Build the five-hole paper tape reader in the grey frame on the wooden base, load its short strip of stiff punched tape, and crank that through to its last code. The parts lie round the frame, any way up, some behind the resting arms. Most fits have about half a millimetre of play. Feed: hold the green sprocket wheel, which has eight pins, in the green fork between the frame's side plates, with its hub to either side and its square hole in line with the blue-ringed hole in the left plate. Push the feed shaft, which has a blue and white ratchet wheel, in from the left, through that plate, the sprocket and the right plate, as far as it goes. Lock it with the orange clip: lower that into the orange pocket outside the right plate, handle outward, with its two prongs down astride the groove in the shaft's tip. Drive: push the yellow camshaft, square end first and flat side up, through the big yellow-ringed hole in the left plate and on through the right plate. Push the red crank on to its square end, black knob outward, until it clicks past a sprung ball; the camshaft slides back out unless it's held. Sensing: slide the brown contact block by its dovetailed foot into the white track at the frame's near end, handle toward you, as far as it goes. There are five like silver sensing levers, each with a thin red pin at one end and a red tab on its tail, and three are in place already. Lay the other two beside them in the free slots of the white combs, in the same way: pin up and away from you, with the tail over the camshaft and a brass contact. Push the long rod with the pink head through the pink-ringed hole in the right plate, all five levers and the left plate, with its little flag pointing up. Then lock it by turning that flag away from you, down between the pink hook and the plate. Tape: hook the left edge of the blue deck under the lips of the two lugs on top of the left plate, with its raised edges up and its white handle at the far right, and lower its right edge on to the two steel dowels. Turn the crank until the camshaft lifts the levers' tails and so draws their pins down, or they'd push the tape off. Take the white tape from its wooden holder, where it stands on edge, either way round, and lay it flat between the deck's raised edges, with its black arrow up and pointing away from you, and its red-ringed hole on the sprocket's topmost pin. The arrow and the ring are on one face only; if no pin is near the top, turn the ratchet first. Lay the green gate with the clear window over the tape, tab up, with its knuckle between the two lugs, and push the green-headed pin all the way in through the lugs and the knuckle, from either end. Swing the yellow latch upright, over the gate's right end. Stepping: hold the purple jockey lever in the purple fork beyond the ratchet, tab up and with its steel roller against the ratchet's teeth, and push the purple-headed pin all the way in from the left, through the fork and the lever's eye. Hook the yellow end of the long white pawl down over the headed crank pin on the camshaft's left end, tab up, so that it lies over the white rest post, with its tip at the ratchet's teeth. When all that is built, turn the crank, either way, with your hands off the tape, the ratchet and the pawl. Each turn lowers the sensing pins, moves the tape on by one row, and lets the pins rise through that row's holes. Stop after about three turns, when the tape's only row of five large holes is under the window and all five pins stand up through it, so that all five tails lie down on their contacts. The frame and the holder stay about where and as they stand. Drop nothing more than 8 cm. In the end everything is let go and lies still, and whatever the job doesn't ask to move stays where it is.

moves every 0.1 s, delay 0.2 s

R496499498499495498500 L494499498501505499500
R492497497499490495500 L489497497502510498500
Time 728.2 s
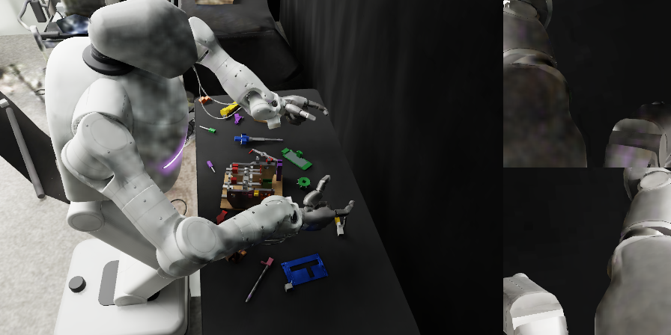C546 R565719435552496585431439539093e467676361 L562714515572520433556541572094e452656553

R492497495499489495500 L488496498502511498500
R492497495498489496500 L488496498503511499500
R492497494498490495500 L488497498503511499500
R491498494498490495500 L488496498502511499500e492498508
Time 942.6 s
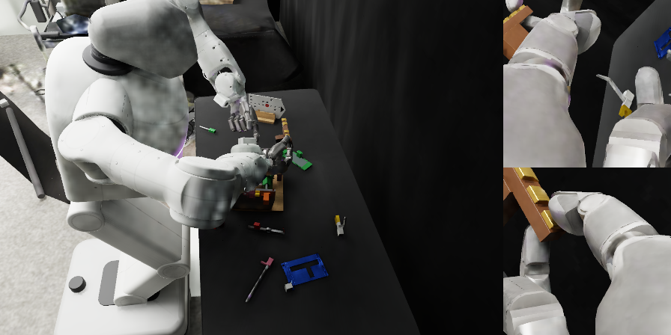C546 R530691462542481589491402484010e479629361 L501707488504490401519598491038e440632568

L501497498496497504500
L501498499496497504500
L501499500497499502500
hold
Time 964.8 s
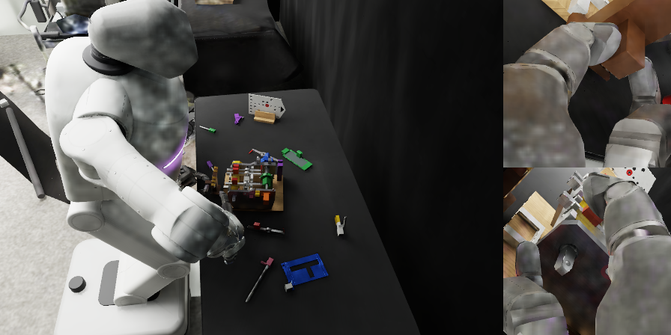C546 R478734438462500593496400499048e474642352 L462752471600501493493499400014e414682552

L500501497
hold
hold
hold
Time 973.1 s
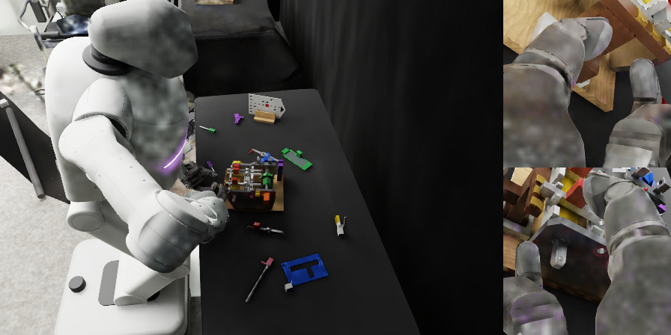C546 R476727438493518598519404519048e466634344 L470744469600499492492499400023e412680554

R512499497495506502500
R513499497496506501500
R513499497496506501500
R510499498497505501500
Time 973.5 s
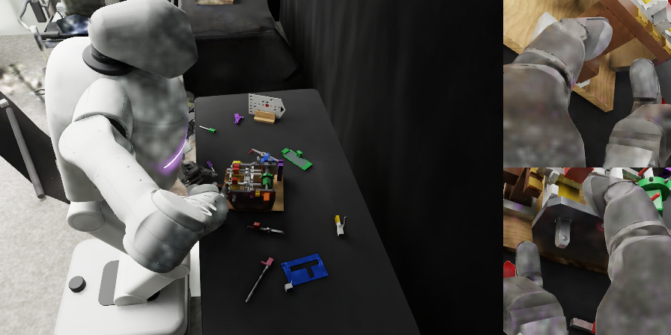C546 R479727437501525597527407524048e465633343 L470744469600499492492499400023e412680554

R507500499495507505500
R507502500492510510500
R501503503491509512500
R496504504491508512500
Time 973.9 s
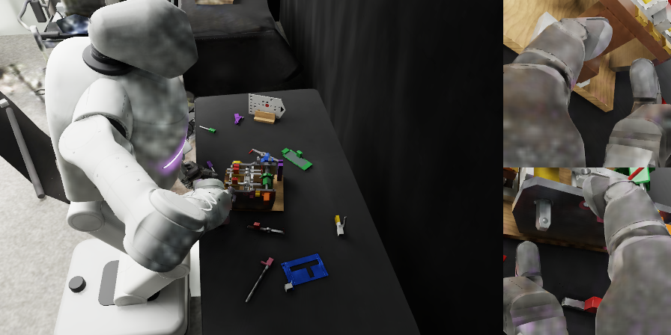C546 R483727436510534593538412528048e466633344 L470744469600499492492499400023e412680554

R498500505491509511500e508503507
R501497505491510510500
R502498498491512509500
R504499492491512508500
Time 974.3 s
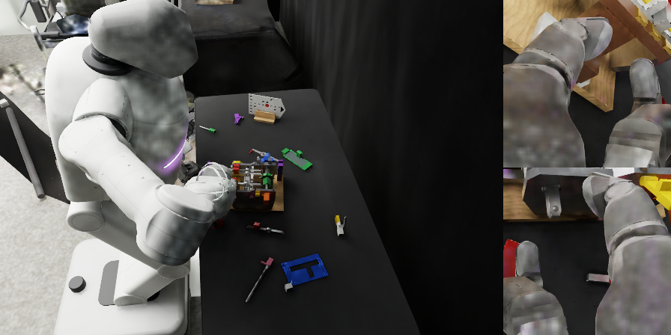C546 R482727438516549585557425532048e469633347 L470744469600499492492499400023e412680554

R497499498493509508500e511487513
R490500505496506508500e515483519
R489500506496505507500
R493500504498503505500
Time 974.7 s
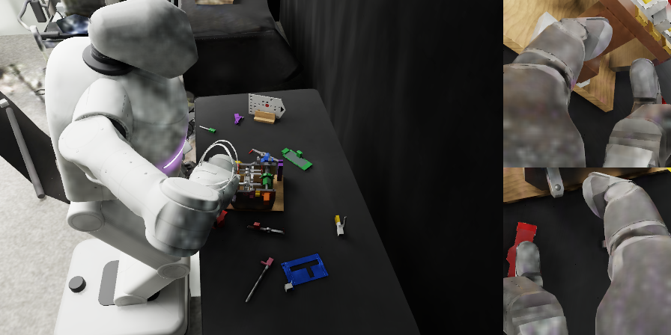C546 R481727437521560577570436531048e472631350 L470744469600499492492499400023e412680554

R497503499496505506500e509487515
R498505496493510508500e513482522
R504504494494509507500
R508504493495507506500
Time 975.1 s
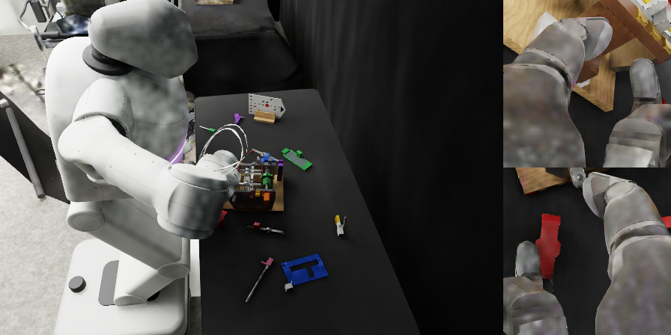C546 R478728437522568570581447526048e477627357 L470744469600499492492499400023e412680554

R508503493496506505500e506485516
R507502494497505504500e507481520
R505504497496506506500
R502507499496507509500
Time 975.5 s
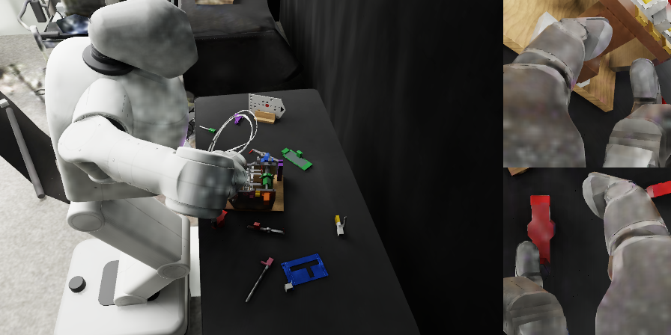C546 R482730434522574564587456521048e479623363 L470744469600499492492499400023e412680554

R501507499497506509500
R501506499498505507500e508491523
R500506500498504506500e508487527
R501505500498503506500
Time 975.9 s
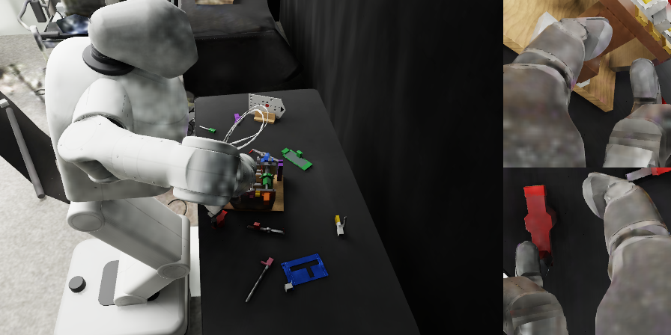C546 R482732434519579558593467514048e482621367 L470744469600499492492499400023e412680554

R501505499499503506500
R501505499499503505500e504495517
R500502500499502503500e504490522
R501501501499501501500
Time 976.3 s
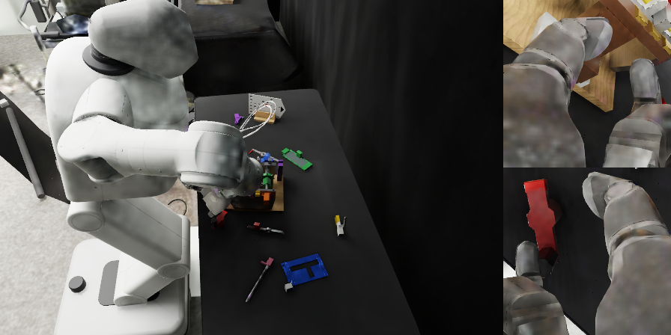C546 R482735433514582555597477509048e484619375 L470744469600499492492499400023e412680554

R500503500499502502500
R500504500499502503500
R500504500500502503500e503496516
R500503500500502503500e503495518
